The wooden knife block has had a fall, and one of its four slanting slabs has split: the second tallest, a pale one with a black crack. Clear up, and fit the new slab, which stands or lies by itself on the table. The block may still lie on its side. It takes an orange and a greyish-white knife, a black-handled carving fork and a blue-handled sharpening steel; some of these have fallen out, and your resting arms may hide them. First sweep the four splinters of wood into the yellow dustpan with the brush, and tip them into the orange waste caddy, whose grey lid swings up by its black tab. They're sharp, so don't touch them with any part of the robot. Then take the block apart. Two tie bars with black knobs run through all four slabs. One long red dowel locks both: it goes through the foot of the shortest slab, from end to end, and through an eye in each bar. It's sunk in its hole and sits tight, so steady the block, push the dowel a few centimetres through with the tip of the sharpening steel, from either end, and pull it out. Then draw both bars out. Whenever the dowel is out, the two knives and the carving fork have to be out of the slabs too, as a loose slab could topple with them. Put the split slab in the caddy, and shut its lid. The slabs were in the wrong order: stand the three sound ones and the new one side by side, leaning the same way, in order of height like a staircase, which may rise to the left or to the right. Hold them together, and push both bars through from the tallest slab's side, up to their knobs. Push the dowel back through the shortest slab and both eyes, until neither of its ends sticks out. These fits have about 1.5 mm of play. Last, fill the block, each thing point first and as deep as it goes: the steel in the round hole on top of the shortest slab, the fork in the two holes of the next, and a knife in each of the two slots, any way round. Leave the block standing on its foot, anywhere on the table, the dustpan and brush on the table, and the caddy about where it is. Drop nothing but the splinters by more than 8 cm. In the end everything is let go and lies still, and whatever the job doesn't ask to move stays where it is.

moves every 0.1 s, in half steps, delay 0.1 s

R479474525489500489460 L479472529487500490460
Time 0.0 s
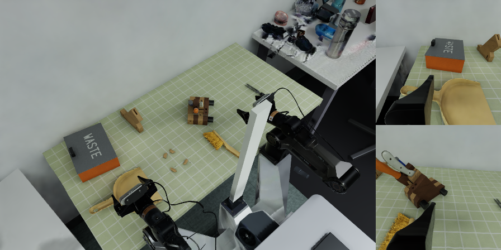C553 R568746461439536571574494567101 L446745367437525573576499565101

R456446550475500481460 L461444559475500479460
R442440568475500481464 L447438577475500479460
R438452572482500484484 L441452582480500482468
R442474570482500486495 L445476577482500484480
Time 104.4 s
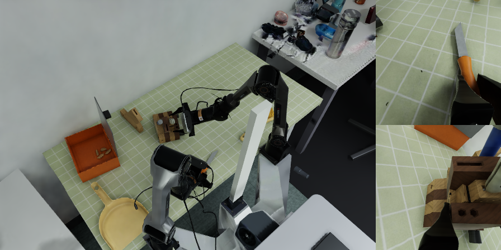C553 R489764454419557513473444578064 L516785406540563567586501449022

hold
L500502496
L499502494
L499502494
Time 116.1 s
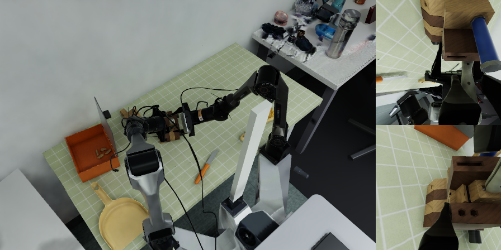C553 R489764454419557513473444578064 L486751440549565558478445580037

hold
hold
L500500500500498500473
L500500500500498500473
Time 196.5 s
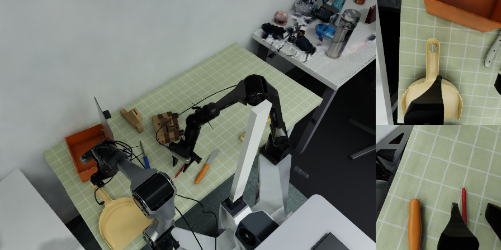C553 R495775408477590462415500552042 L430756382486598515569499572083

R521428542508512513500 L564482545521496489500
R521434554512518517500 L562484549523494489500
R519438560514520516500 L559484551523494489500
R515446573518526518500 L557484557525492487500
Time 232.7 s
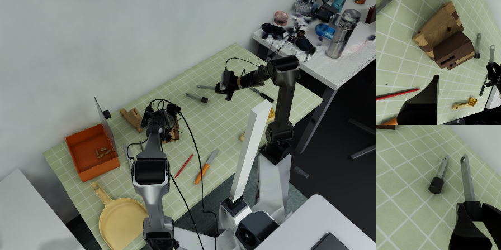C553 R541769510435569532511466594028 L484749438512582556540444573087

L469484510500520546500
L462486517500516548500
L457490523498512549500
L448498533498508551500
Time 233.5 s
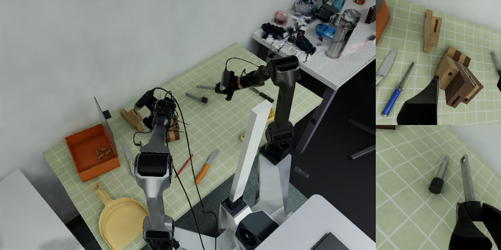C553 R541769510435569532511466594028 L466744448474579556571476566087

L427514547499498544500
L438516538498498534500
L447522527497498525500
L454526518496498517500
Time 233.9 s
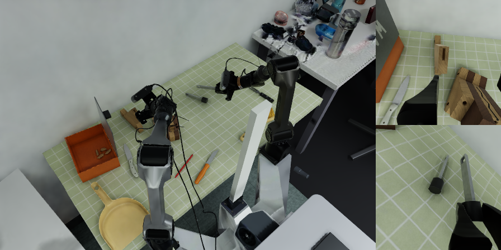C553 R541769510435569532511466594028 L458745454460572556574490566087

L462528515495498513500
L469526514497498508500
L475522513499498506500
L481518512
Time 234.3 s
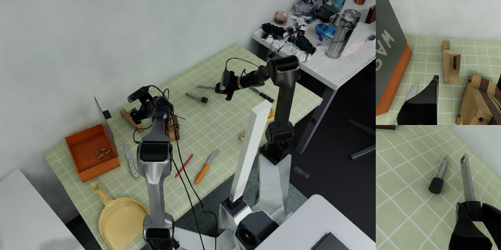C553 R541769510435569532511466594028 L451749455453571553573498568087

L485516512500500504500
L487514512
L487514512498502504500
L485516512
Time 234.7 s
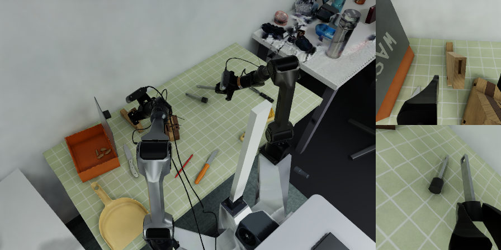C553 R541769510435569532511466594028 L448750456452570552573499568087

L491512511
L495510509
L499506508
L501506508
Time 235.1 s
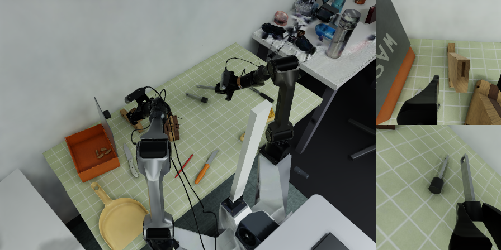C553 R541769510435569532511466594028 L447751456451570552573500569087

L501506506
L501506506
L501506506
L501506506
L501506506
L501506506
L501506506
L500504504
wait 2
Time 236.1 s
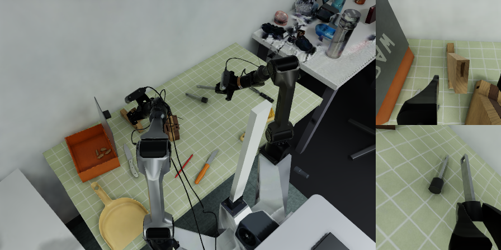C553 R541769510435569532511466594028 L447752457452570552573500568087

hold
L491506507500500502466
L484512514500500502466
L485510512500498502479
L489510509
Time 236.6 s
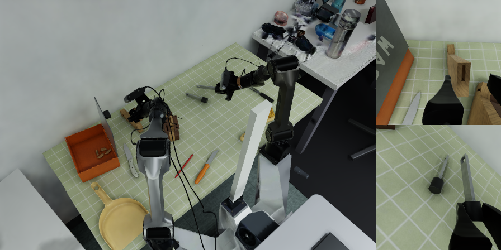C553 R541769510435569532511466594028 L446753458451570552573501568055

L491510509
L491512511
L491514509
L491512509
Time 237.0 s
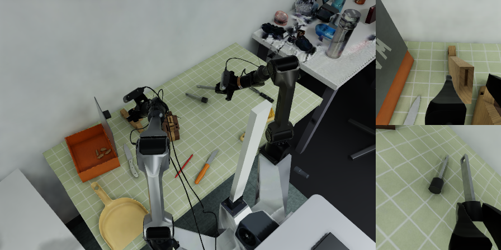C553 R541769510435569532511466594028 L444755460450569552573502568053

L491512509
L491512511
L491510509
L495506505
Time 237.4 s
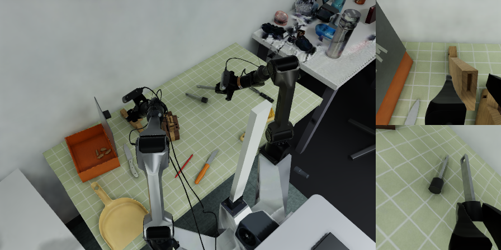C553 R541769510435569532511466594028 L442757462450569552574502568053

hold
hold
hold
L500500500502498500460
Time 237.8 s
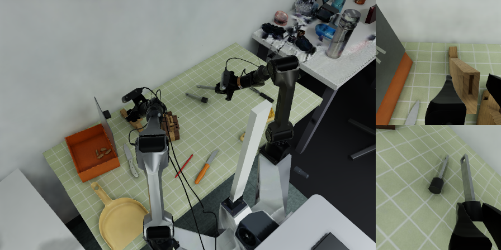C553 R541769510435569532511466594028 L442757462450569552574502568053

L500500500502500500460
L500500500502500500473
L502502500500500498490
L502502500500500498490
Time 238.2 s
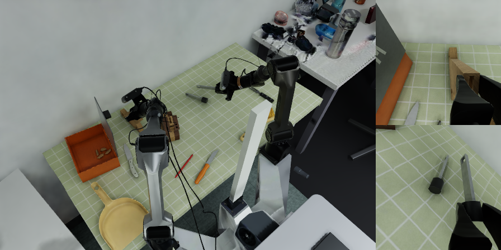C553 R541769510435569532511466594028 L442757462450569553573501568022

L502502500500500498490
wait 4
L497490494
L491480489
L477468477502500500490
L465456464
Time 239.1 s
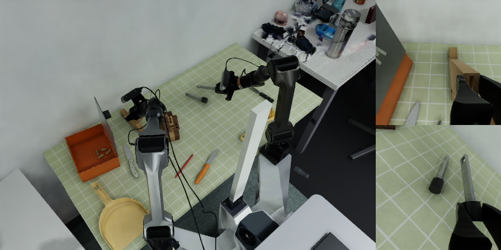C553 R541769510435569532511466594028 L441757461451570552573501568022

L486426486512504503490
L514400516523508503490
L541382537529512505490
L556374546533514504490
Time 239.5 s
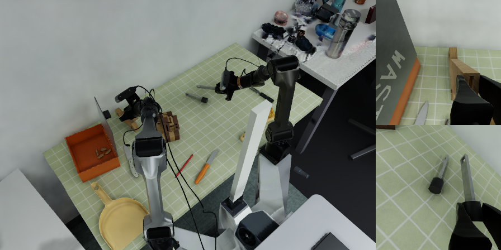C553 R541769510435569532511466594028 L438750460451568555573499568022

L564368543533514504490
L563368537533514504490
L566370530532514502490
L567372524532514502490
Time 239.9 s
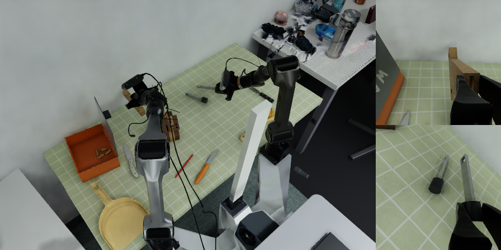C553 R541769510435569532511466594028 L447735467455559567578490562022

L575376519530514500490
L582380514528516501490
L590400507524518501490
L593422501518518500490
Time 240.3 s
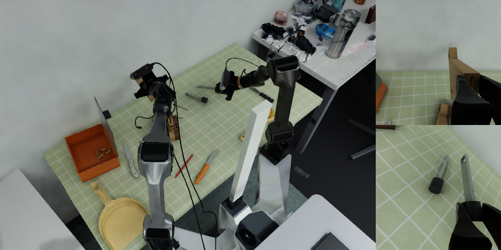C553 R541769510435569532511466594028 L459721471461550577583482553022

L576442497514514500490
L574468493506514501490
L573488489502512502490
L565494488500512502490
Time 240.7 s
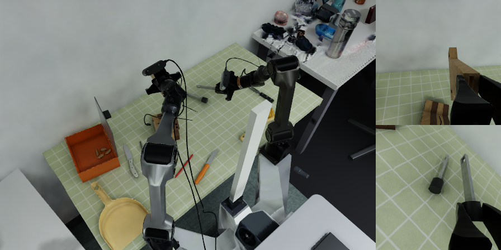C553 R541769510435569532511466594028 L472717472468548582587480546022

L561514485496512502490
L556528481492512503490
L548530482493510505490
L548536480491510505490
